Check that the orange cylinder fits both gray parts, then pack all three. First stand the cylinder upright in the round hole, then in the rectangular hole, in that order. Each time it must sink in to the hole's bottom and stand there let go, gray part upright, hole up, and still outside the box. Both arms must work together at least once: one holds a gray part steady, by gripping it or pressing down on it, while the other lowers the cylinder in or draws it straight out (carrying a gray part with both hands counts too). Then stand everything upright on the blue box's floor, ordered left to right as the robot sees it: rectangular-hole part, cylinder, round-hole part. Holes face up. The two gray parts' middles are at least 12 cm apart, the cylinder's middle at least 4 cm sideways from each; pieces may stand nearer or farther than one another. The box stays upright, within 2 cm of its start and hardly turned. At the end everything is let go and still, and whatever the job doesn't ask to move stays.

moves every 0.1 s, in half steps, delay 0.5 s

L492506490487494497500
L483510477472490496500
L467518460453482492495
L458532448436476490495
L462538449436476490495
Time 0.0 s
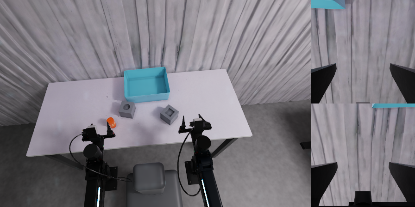C559 R544707353486499599401499486084 L418710342487505599401505487084

L467536452444480490500
L476524464461486492500
L487514476474492495500
L496506491487498499500
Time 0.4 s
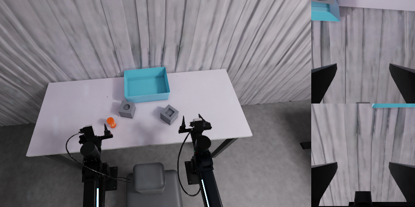C559 R544707353486499599401499486084 L414710337480525595402505479081

L497502497
hold
hold
hold
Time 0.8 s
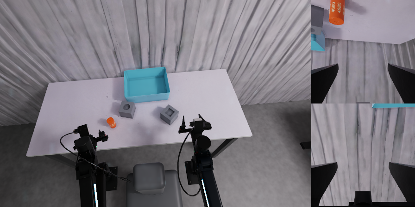C559 R544707353486499599401499486084 L408715329471554579406501465077

L501512512500514500500
L502528526500526500500
L511552549502550500500
L514564564504566501500
L518566572509576502500
L517562574511578506500
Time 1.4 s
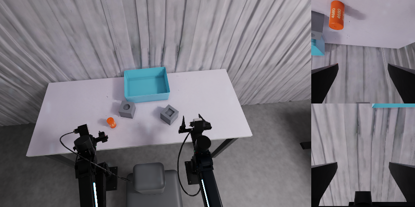C559 R544707353486499599401499486084 L407716328472557577406500465077

L512560573514576507500
L509558570516574507500
L512544561515556505500
L517536548511540504500
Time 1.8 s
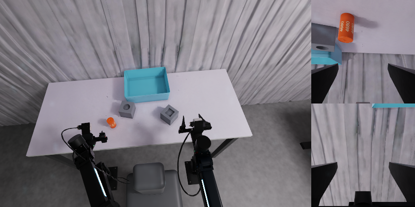C559 R544707353486499599401499486084 L408729337497561580400504493077

L518524535507520503500
L518516525504508501500
L511506512
L506506501
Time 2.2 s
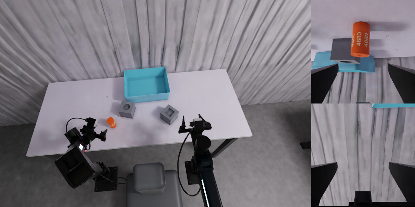C559 R544707353486499599401499486084 L409743351533558574407504537077

L505504497
L505504495
L505506495
L505504495
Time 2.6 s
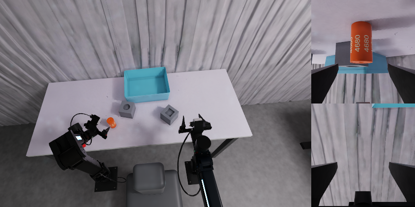C559 R544707353486499599401499486084 L412747358541556572413500549077

L505504495
L505504495
L505506495
L505506495
L505504495
L505504497
L505504495
L505504495
L505504497
L505506495
L505506495
L505504497
L505504497
L505504495
L505504495
L505504495
L505504497
L505504495
L503504497
L503504497
L515516511
L525530527
L527534537
L523530540
L518524533
L512518526
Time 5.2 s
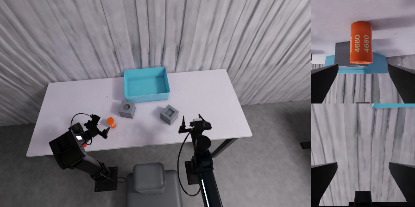C559 R544707353486499599401499486084 L412748358541556572413500549077

L505508515500498498460
L501502506500500498460
L500502500500500498468
L502504498500500498485
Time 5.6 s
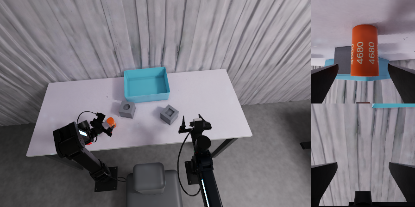C559 R544707353486499599401499486084 L417754364542557571413501550077

L502504498500500498485
L503504497500500498485
L503478497
L503454497
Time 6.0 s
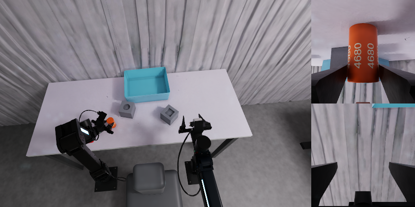C559 R544707353486499599401499486084 L418755367541556572413500549046

L512416508496502499490
L522396516492504500490
L526404515489506498490
L525426511485504497490
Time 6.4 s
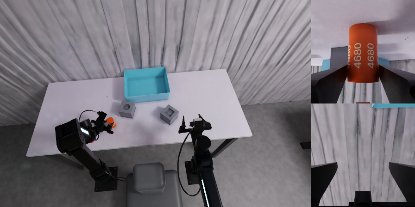C559 R544707353486499599401499486084 L418755367541556572413500549046

L517454504487502499490
L513466503491502498490
L506486501
L504492501
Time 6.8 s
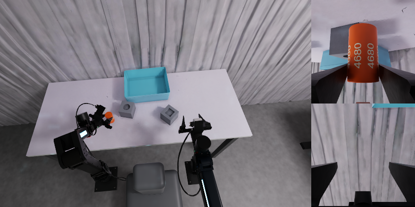C559 R544707353486499599401499486084 L420738370541557571414498550046

L502496502
L503494503
L503494505
L503494505
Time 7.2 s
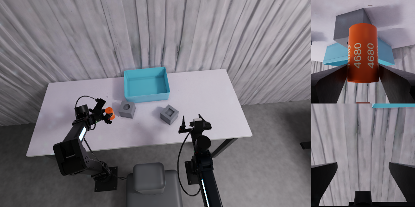C559 R544707353486499599401499486084 L422729372542562566414502552046

L501494506
L501494504
L501494504
L501494504
L501494504
L501492504
L501494504
L503496503
L503496503
L503496503
L503496503
L503496503
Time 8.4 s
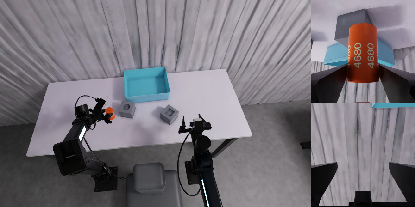C559 R544707353486499599401499486084 L422729371542563566414503552046

L503496503
L502496502
L502498502
L502498500
hold
L515498513496502501490
L529498528493504504490
L551502552485506507490
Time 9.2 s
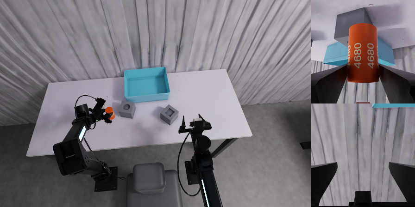C559 R544707353486499599401499486084 L422729372542562566414503552046

L563506570477506509490
L567506573475506508490
L562508566475506508490
L548516549479504509490
L536524535483502508490
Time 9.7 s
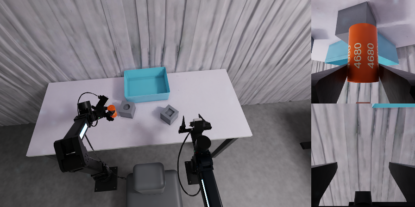C559 R544707353486499599401499486084 L427728376543564563416503555046

L514530517489500505490
L501530504493498504490
L494518499
L494510499
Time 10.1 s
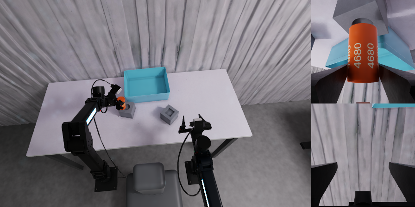C559 R544707353486499599401499486084 L441727391544573552420506560046

L496508499
L496508499
L496508499
L496508499
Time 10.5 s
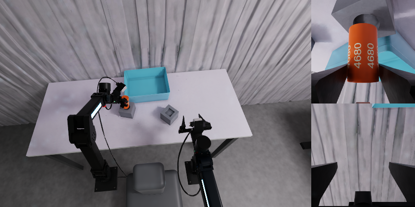C559 R544707353486499599401499486084 L444731395544577547421509560046

L498506498
L498504498
hold
hold
hold
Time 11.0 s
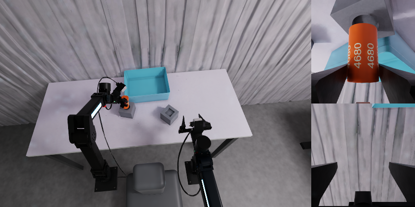C559 R544707353486499599401499486084 L444732395543577547420508560046

L500510498
L500518500
L500520500
L498518502
L501512504
L502510508
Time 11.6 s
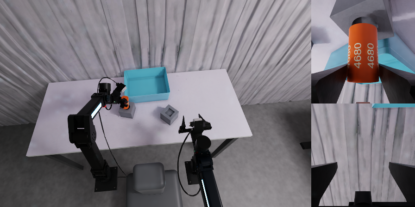C559 R544707353486499599401499486084 L444732395542578547420508559046

L502508510
L502508510
L502506510
L505504511
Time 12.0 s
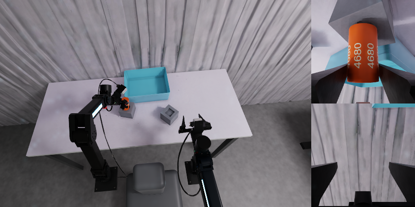C559 R544707353486499599401499486084 L444736395542578546420508559046

L505500511502500500490
L504498509505500497490
L501498506515500493490
L500498500523502491490
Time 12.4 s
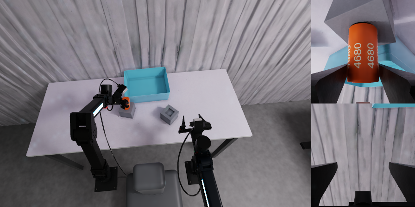C559 R544707353486499599401499486084 L445737396543577547420508560046

L498496492528502488490
L496496491528500488490
L495496489524500488490
L495496489523500491490
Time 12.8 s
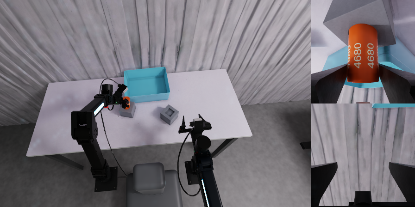C559 R544707353486499599401499486084 L445738397543577548420508559046

L496496491515500493490
L497496495511502493490
L499496496505502497490
L500496498
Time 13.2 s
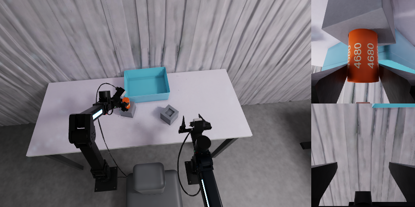C559 R544707353486499599401499486084 L444739396548565559420504560046

L500496500
L500496500
L500496500
L500496500
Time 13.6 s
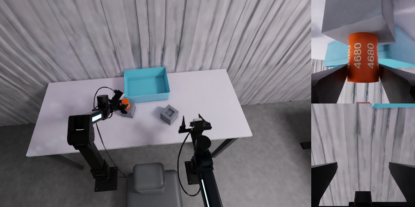C559 R544707353486499599401499486084 L443739394550557565420502561046

L500496500
L500496500
L500496500
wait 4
L502502500
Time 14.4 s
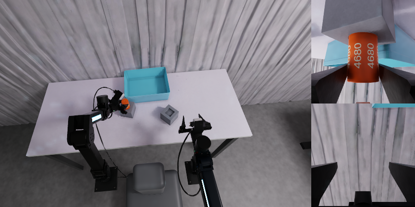C559 R544707353486499599401499486084 L443739394551557565420502561046

L502504500
L502504500500500500525
L502504500500500500525
L500504500500500500517
L500508498
L500508498
L498508498
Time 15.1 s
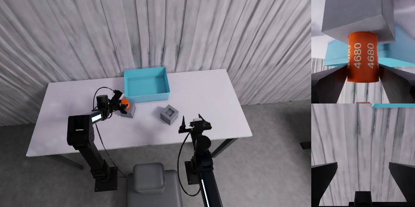C559 R544707353486499599401499486084 L443739394551557565421502561049

L498510498
L499510496
L497510497
L498510498
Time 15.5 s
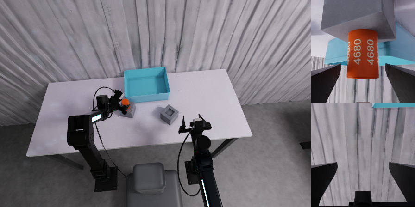C559 R544707353486499599401499486084 L444738394551555565421501561069

L498508498
L500508498
L498510498
L498508498
L500508498
L498510498
L498510498
L498508498
L498508498
L500510498
L500510498
L498508498
L498508498
L500508498
L500510498
L498510498
L498508498
L500508498
L499510496
L498510498
L498508498
L500508498
L500514498
L498520498
L497518497496498501461
L499514496496498501461
L497512497498498500475
L498512498498498502485
L498510498496498501485
L498510498496498501485
R495518513493490495488 L497492497
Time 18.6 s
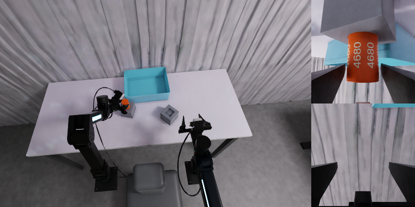C559 R544707353486499599401499486084 L444739394552555565421501561050

R488536529484480493488 L498470498
R476560548475460487469 L508452498
R466570561472446484475 L516446498498500502490
R462568568475440481463 L559466491493514506490
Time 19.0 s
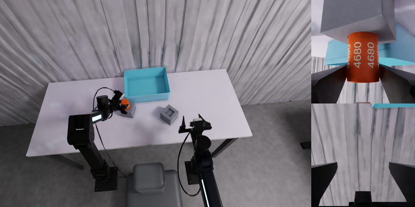C559 R544707353486499599401499486084 L444739394552555566421501561046

R460562570479438478474 L595488483487524507490
R467566565477442479470 L628502476483532508490
R469574556471446480481 L636508474482534510490
R470570539481464488487 L636506476482536512490
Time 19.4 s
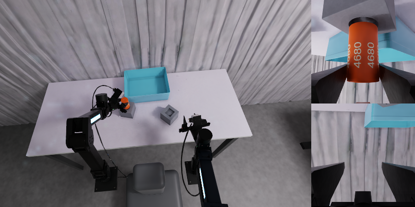C559 R542719359472519594404499471055 L445732394552556565421501562046

R467564528490480494500 L636506474484536512490
R471544519498492498500 L636508474484536512490
R482522520 L637510472482536512490
R492510512 L631510473484534512490
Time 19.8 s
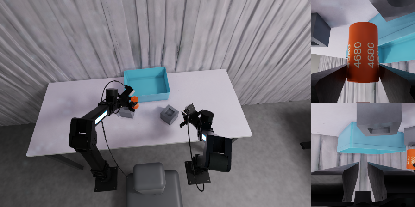C559 R536733373444541572421500439009 L465728391560561551433503575046

R499504504 L623510473484532512490
L599514476486526511490
L579518476486524509490
L540528485489514507490
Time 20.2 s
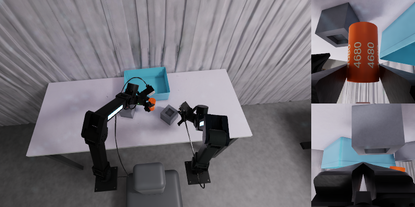C559 R531744378438549561429498429000 L493728388567569529454507589046

L514534489495506503490
L499524496
L500514500
L502508502
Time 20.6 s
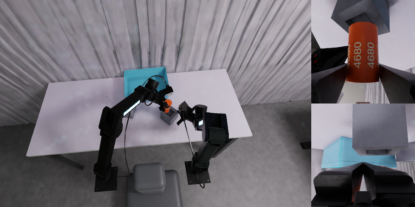C559 R530745379438548562429499430000 L517728384567574510472512595046

L500508500
L500508500
L500508500
L500508500
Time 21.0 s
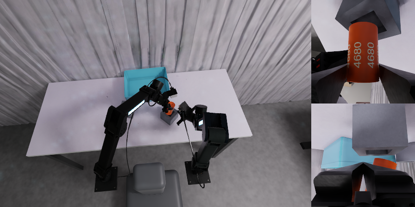C559 R530745379438548562429499430000 L520732383566575505476515596046

L500508500
L500508500
L500508500
L502504500
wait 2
L502508502
L503514503
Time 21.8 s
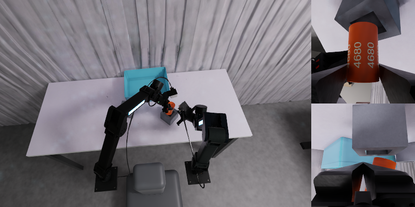C559 R530745379438548562429499430000 L520732383566575505476515596046

L503518503
L502518502
L502516502
L505514503
L507510505
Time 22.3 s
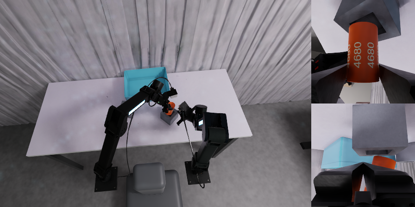C559 R530745379438548562429499430000 L520733383566575505476515596046

L510506506
L512502508
L512502508
L509504504500498500490
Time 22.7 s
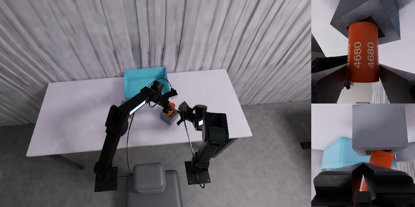C559 R530745379438548562429499430000 L521736384566575505476515596046

L505502503502498498490
L500500502508498490490
L498498498515498482490
L493494497518498478490
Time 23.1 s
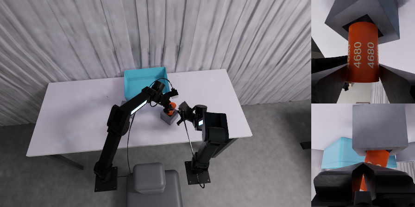C559 R530745379438548562429499430000 L522737385566575505477514596046

L493494495520500477490
L490494494518500480490
L490496494516498480490
L493494495511498485490
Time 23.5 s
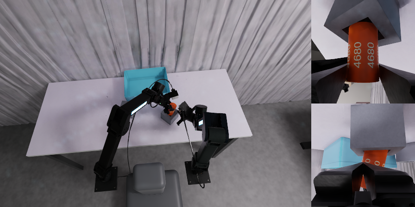C559 R530745379438548562429499430000 L523739385568573507477512597046

L495494497506498490490
L498494498
L498494500
L498494500
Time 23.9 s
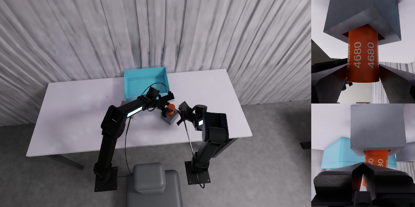C559 R530745379438548562429499430000 L521739383577562514478504598046

L500494500
L500494500
L500494500
L500494500
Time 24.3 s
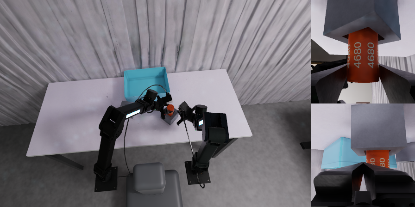C559 R530745379438548562429499430000 L520739382580557517478501598046

L500494500
L500494500
L500496500
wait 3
L500502500
L500504500
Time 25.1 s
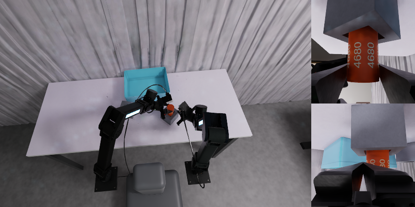C559 R530745379438548562429499430000 L520738382580557517478502597046

L500504500500500500525
L500502500500500500525
L500504500500500500517
L498506500
L496508501
L496508499
